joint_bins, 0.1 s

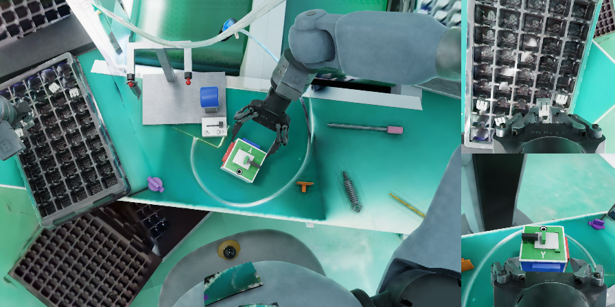R joints -147 -44 78 88 32 32 -51, 335 -123 83, -39 54 -74, 71 69 13, 79. L joints 133 48 -67 -83 22 -26 36, 557 328 80, 20 5 -98, -25 97 0, 17. Camera 154 -17 1129, 17 -6 -98, -33 -94 0

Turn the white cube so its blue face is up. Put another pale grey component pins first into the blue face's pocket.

126 137 135 138 108 130 137 165 128 128 128 128 128 128 128 20
